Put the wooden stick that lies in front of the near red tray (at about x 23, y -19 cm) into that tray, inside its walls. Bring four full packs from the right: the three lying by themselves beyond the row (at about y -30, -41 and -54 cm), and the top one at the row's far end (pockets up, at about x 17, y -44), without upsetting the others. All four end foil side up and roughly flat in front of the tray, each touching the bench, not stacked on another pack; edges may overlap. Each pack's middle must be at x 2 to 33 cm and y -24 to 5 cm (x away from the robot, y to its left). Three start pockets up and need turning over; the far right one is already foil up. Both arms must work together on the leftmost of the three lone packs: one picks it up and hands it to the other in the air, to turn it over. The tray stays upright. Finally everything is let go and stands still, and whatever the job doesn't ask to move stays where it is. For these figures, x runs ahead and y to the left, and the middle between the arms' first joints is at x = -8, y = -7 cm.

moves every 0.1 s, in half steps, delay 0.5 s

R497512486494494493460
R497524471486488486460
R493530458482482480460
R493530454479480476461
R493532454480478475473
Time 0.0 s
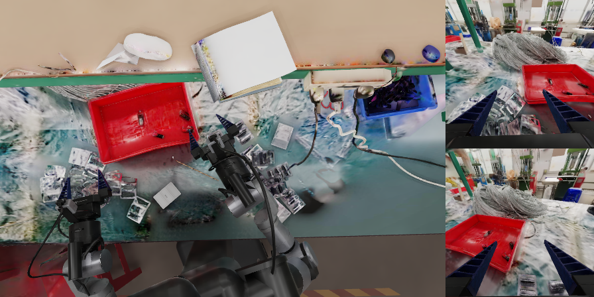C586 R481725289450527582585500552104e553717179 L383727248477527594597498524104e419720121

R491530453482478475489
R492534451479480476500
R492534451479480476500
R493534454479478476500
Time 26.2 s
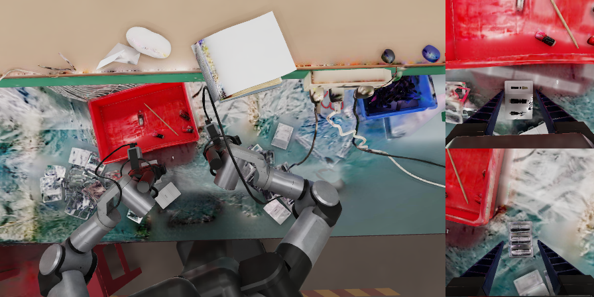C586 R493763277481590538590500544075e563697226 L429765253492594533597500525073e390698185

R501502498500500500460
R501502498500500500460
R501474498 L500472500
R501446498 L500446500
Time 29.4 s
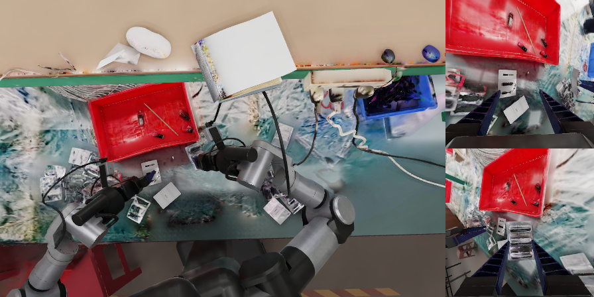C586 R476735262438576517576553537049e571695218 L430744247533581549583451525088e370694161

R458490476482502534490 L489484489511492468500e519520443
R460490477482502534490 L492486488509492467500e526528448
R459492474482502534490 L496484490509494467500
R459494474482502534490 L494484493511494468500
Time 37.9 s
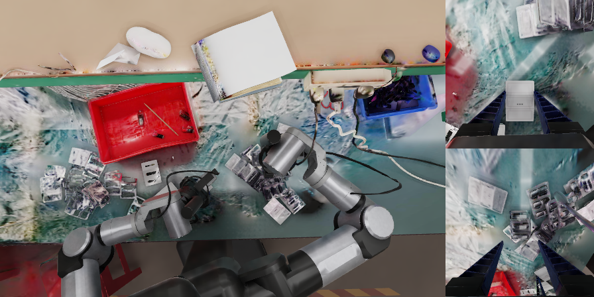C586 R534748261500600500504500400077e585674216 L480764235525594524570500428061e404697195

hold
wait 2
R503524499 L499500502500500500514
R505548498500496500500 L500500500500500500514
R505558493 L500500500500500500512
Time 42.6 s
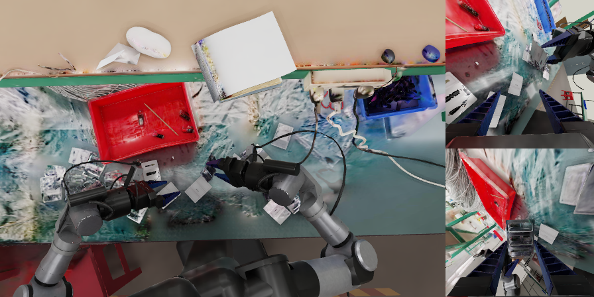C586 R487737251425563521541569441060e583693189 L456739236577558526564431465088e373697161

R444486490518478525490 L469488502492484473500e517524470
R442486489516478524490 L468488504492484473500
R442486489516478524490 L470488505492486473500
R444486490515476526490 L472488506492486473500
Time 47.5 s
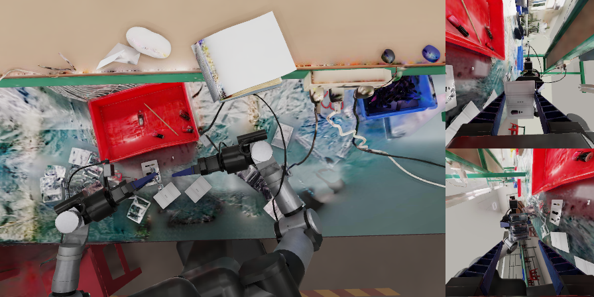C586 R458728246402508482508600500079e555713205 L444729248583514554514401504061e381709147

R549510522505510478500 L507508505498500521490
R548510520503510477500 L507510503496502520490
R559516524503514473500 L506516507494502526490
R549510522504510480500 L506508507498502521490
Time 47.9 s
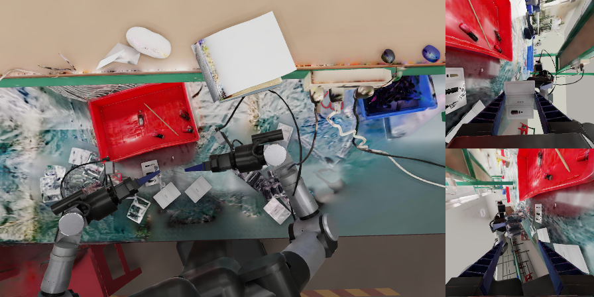C586 R470731250404527490527596501079e566707203 L445732249579531553532406509061e375703150

R548510520504510480500 L507510505498502521490
R561514525504512474500 L504518506494500526490
R550510521505510478500 L507510505496502520490
R548510520505510478500 L507510503495502522490e507498529
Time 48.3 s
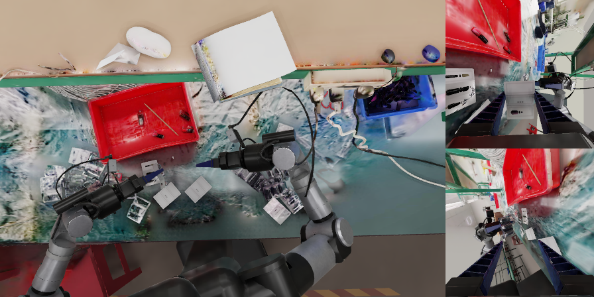C586 R481734254410543498544590499079e573702202 L446736251572546552547413513061e371697155

R559514524504512474500 L507516505493500527490e513500538
R547508522504510480500 L513506505497502518490
R548508520502510479500 L508510506497502518490
R561512525503512473500 L506518507494500526490
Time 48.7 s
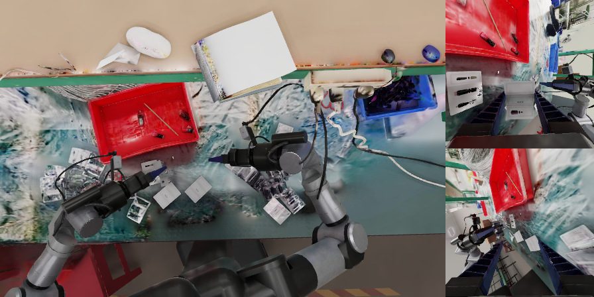C586 R492737259419558506558582498079e580695201 L446739252563559550560422516061e370693161

R547508522505510478500 L510508506496502520490
R546510519505510478500e508486501 L508508506496502520490
R560514523504512474500e509482504 L504516506494500526490
R548508520502508479500 L508512506496500520490
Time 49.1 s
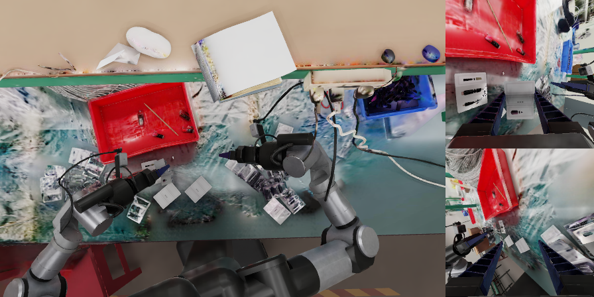C586 R501740262428568512568573495079e583690201 L447741253554569548571432518061e371692167

R548508520502508479500 L506514507495500522490
R561512525504512474500 L503520508493500527490
R547510517502510479500 L508512508496502520490
R546512515502508479500 L503514508496500520490
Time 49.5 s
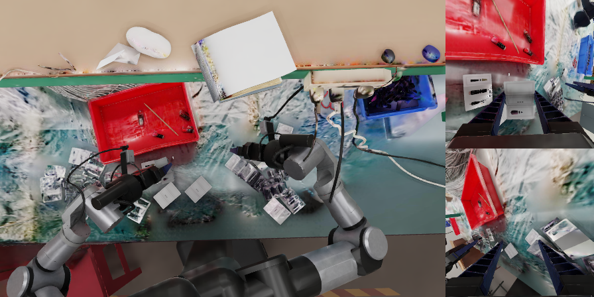C586 R514743267445581519581558489079e586684202 L448744255540580545582447521061e375691176

R560514523503510473500 L501520509494498526490
R545510517502508479500 L507514505494500519490
R546510519503510477500 L502518505495500522490
R560514523503512471500 L501524509493500527490
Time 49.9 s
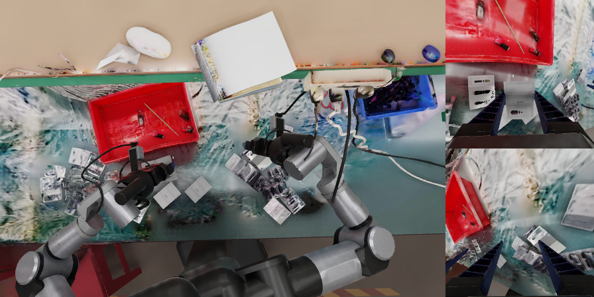C586 R524745271459588524588545484079e588680203 L449747256527587542589461523061e381689185

R544508518502508479500 L506518507494500519490
R540508514502508484500 L499524508497498518490e542506519
R544510518503508482500 L498532506496500520490
R541510517501508481500 L506530502495502517490
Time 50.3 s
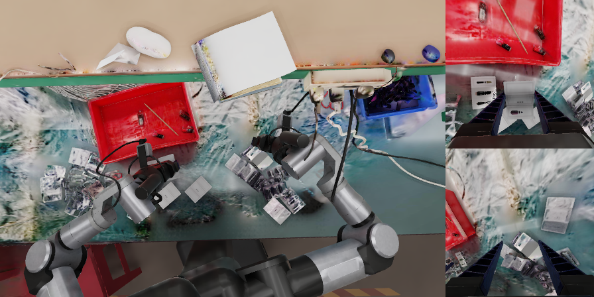C586 R535748275477593528593529478079e589677206 L449750257512592538594477524061e389688193

R531506513502508486500 L498522506496500514490
R524504510502504490500 L499522502497500507490
R520502508501504492500 L497522501
R517502507501504492500 L500520500
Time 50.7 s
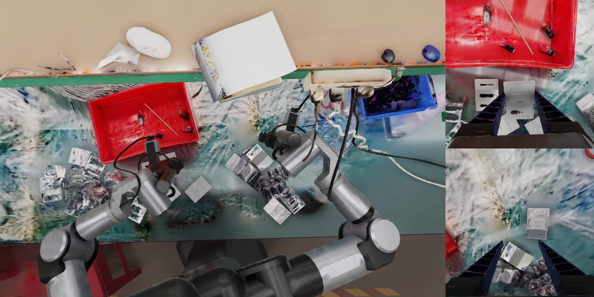C586 R545751278494595531595515472079e588675208 L450755259498594535596492525061e398687198

R512500507500502494500 L501520498
R512502507500502494500 L501518498
R514500508500502494500 L498518499
R513502505500502496500 L500518500
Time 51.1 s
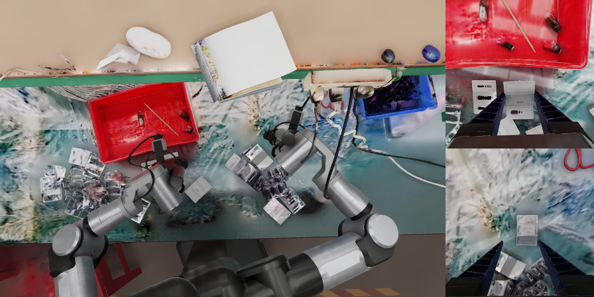C586 R551752280504595532595507468079e588674210 L450759259491594533597500525061e403688201

R508500506 L501512498e498494504
R503498503 L501506498e498492506
L496500500
L496502500
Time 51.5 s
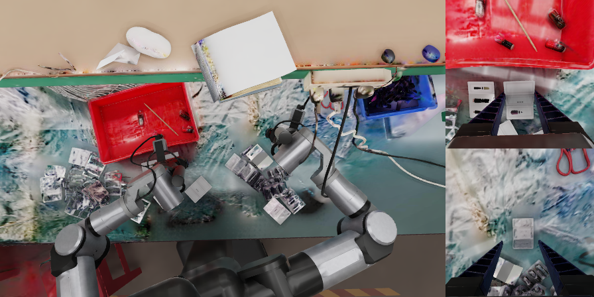C586 R554753282510594532594502466079e587675212 L450763259491594533597500525061e404689200

hold
hold
hold
hold
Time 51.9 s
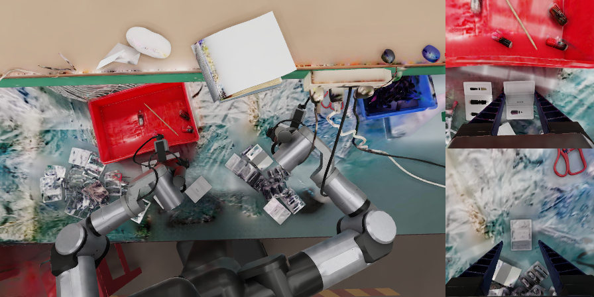C586 R555753282511594532594501465079e587675213 L451764259491594533597500525061e404689200

R502524501 L500500500500498500514
R504548502 L500500500500498500514
R499558497 L500500500500500500512
R500552500
R498538499
R499526497
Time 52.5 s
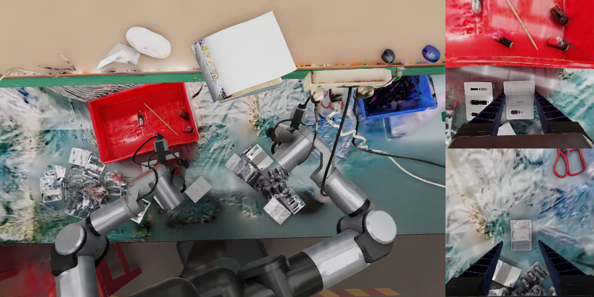C586 R555753282511594532594501466079e587674213 L450765259491594533597500525061e404689200

R497512501502500501460
R497506501500500500460
R498502499500500500460
R499502497500500500460
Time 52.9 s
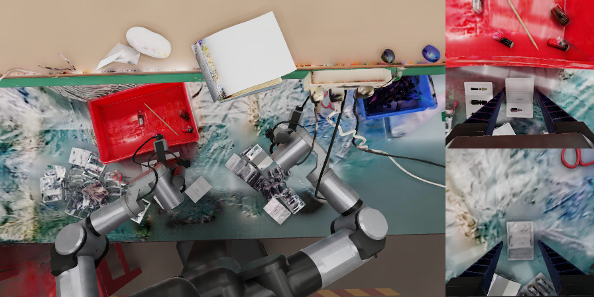C586 R556762283512594532594500465079e585680212 L450765259491594533597500525073e404689200

R499502497500500500460
R499502497500500500460
R499476497 L500472500
R499448497 L500446500
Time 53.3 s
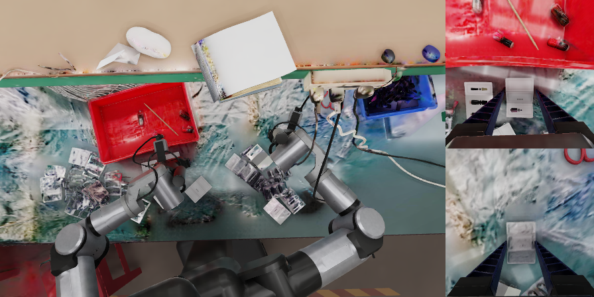C586 R556765283512594532594500465060e584682212 L450765259491594533597500525073e404689200

R501434507 L502434505
R500438506 L501440503
R501464503 L501464503
R500486504 L501488503e495484507
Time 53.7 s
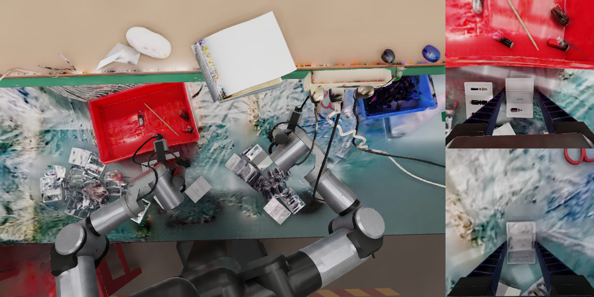C586 R556765282512594532594500465060e584681212 L450764259491594533597501525073e404688201

Le497490503
hold
hold
hold
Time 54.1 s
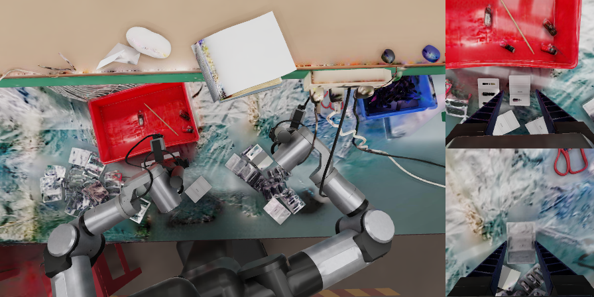C586 R556754282512594532594500465060e586676212 L450753259491594533597500525073e403684202

R473490493 L489496495502500501500
R445482486 L480492492
R450486490 L483496493
R449492488499494502490 L484494491502500501500
